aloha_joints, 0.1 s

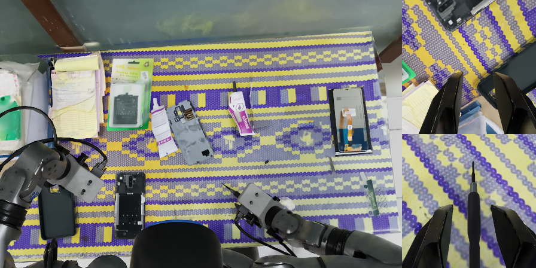R joints -12 -89 62 -43 49 3 -12, 144 -123 28, 41 52 -75, 78 -63 -1, 35. L joints -86 103 -81 -14 -14 -18 -78, 203 233 120, -8 -11 -99, -81 59 0, 28. Camera 109 -22 937, 21 -1 -98, -4 -100 0
[-1.502, 1.796, -1.418, -0.236, -0.245, -0.310, -1.356, 0.35, -0.211, -1.548, 1.083, -0.742, 0.847, 0.056, -0.201, 0.43]

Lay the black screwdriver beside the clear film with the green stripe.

[-1.502, 1.796, -1.418, -0.236, -0.245, -0.310, -1.356, 0.36, -0.207, -1.513, 1.096, -0.703, 0.825, 0.066, -0.206, 0.42]
